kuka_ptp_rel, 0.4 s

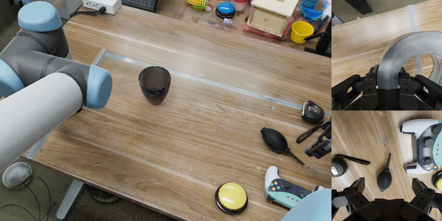R joints -197 -78 109 -122 -75 91, 565 -222 146, 11 24 -97, -95 32 -3, 85. L joints -178 -90 118 -118 -90 -163, 443 401 156, 0 0 -100, 26 97 0, 29. Camera 34 -19 870, 54 20 -81, 35 -94 0

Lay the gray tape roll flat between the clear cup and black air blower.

R: GRIP(84.6)
L: PTP_REL {A1 -13.57, A2 10.84, A3 -13.62, A4 2.72, A5 0.03, A6 -13.51}
L: GRIP(0.3)
